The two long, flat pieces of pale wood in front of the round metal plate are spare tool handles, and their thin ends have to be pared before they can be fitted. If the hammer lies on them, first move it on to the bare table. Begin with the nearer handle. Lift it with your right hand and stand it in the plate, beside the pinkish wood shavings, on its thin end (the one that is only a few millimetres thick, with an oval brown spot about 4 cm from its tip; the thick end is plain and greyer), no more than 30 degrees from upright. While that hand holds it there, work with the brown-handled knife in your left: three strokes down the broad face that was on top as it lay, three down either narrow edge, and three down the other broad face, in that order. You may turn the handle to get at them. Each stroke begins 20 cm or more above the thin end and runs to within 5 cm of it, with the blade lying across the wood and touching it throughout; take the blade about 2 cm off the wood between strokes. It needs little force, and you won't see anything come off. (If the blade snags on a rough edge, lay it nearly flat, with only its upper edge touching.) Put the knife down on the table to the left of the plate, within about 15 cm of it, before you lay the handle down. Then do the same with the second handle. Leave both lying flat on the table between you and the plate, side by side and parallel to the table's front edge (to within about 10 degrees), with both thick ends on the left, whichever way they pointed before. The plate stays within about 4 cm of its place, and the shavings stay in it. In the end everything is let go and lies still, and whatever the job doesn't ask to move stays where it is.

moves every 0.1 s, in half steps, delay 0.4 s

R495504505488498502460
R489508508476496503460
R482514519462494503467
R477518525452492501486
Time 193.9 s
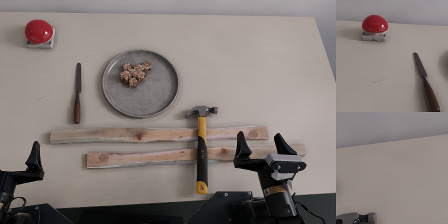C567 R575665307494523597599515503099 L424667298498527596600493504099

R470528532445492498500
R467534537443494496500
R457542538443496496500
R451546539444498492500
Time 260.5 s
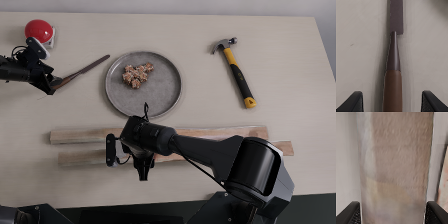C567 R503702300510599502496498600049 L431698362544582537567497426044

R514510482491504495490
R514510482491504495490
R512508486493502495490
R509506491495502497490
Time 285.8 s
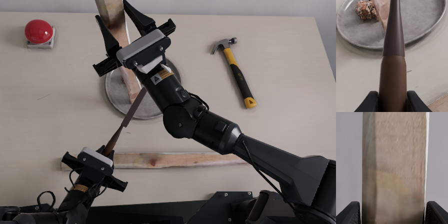C567 R484601343440479577580490559050 L478681298527553580593509463021

R488540504491496491490 L535458501479474422490
R488540504491496491490 L541452506479474422490
R488540504491496491490 L551442517479474420490
R488540504491496491490 L556434524476474418490
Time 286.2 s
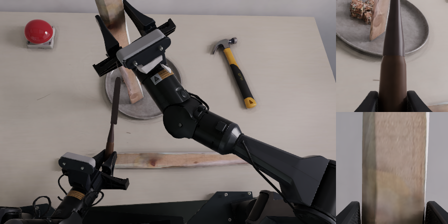C567 R484601343440479577580490559050 L481675296536546581590459483021

R488540504491496491490 L559424544476476418490
R488540504491496491490 L562420556476478418490
R488540504491496491490 L553426575481484436490
R488540504491496491490 L543434589487490451490
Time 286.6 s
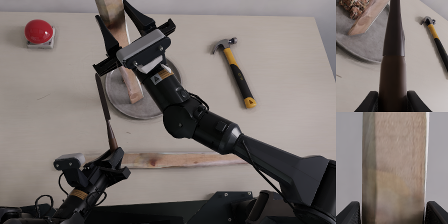C567 R484601343440479577580490559050 L486669298540540582569428501021

R488540504491498491490 L529462563492496475490
R488540504491496491490 L523484531497502490490
R488540504491496491490 L517498508
R488540502491496491490 L517500504
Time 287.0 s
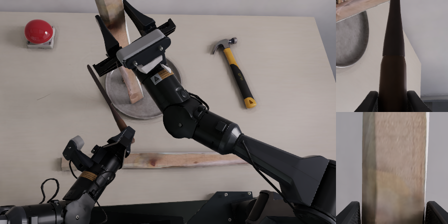C567 R484601343440479577580490559050 L492657309543533584534408519021

R488540504491496491490 L515498504
R488540504491496491490 L515498504
R488540504491496491490 L512498502
R488540504491496491490 L508498501
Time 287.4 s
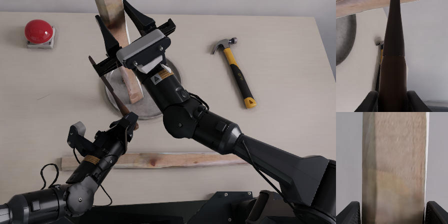C567 R484601343440479577580490559050 L493655313544533584530407521021

R488540504491498491490
R488540504491496491490
R488540504491496491490
R488540504491496491490
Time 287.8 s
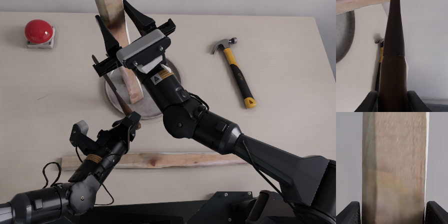C567 R484601343440479577580490559050 L495655313545533583531407520021

R488540504491496491490 L505500503
R488540504491496491490 L509500507
R488540504491496491490 L511498507
R488540504491496491490 L511498509
R488540504491496491490 L511498509
R488540504491498491490 L511498509
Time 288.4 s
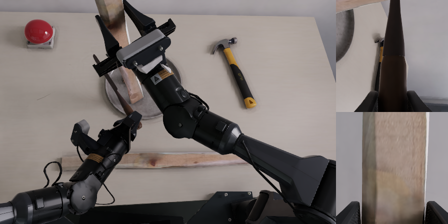C567 R484601343440479577580490559050 L496655314545533583531407520021

R488540504491496491490 L511498507
R488540504491496491490 L511498507
R488540504491496491490 L511500509
R488540504491498491490 L511500509
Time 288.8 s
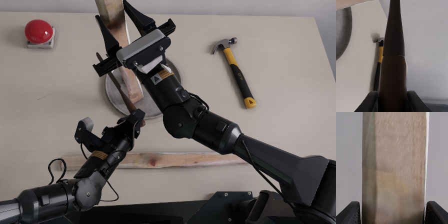C567 R484601343440479577580490559050 L498655315545533583531407520021

R488540504491496491490 L513498508
R488540504491496491490 L513498508
R488540504491496491490 L513498508
R488540504491496491490 L511498509
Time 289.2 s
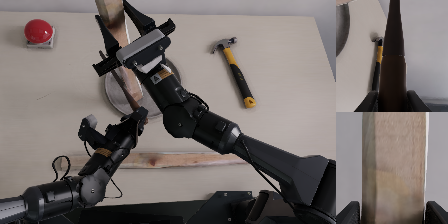C567 R484601343440479577580490559050 L500655317545533583531407520021

R488540504491496491490 L511498509
R486540502492496489490 L500500500
R486540500492496489490 L500500500500500500490
R486540500492496489490
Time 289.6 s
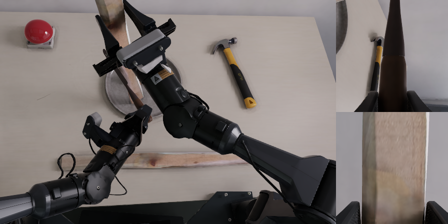C567 R484601343440479578580490559050 L501655318544533584530407520021

R484540500490496489490
R484540500490496489490 L502510500498500500490
R484540498492496489490 L504522501496502501490
R484540498492496489490 L509554505488502502490
R486540500492496489490 L513582504482502502490
R486540500492496489490 L515614504477504505490
R486540500492496489490 L514630502473506506490
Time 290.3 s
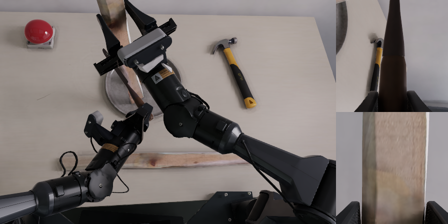C567 R484600343441479578580491559050 L502656319544533584530407521021

R486540500492496489490 L512636502471506506490
R484540500492496489490 L510634503470506504490
R484540498492496489490 L506630503472506504490
R484540498492496489490 L506624503474506504490
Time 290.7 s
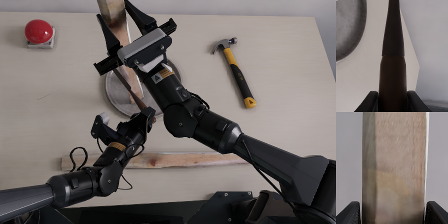C567 R484600343441479578580491559050 L505673321544544578532411533021

R484540500492496489490 L505600503478504503490
R486540500492496489490 L502576502482502502490
R486540500493496491490 L505542503490500499490
R486540500493496491490 L503522504
